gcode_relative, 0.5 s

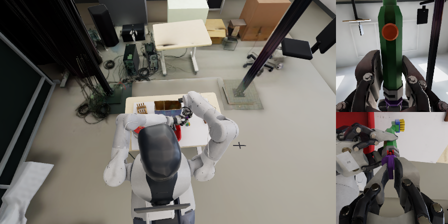R 408 -223 263, 4 -1 -100, 20 -98 2, 7. L 411 -231 186, 19 -91 -36, 98 20 2, 28. Camera -118 -34 1294, 48 -3 -87, -7 -100 0

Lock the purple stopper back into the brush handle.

T1 G91 G1 X0.6 Y-0.3 Z-9.7 A0.0 B0.0 C0.0 S0.0
T2 G91 G1 X0.1 Y0.0 Z0.2 A0.0 B0.0 C0.0 S0.0
